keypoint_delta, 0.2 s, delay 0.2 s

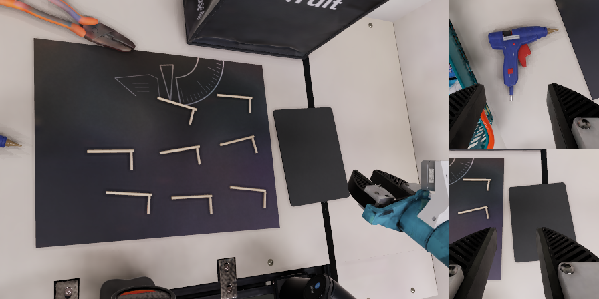R 512 514 100, -7 78 63, 99 1 10, 39. L -111 585 68, 12 94 33, 95 -2 -30, 63. Camera 720, 42 88 21, 90 -43 0

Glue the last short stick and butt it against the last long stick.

R500500500495500500504500500 L501490497505498505496497506
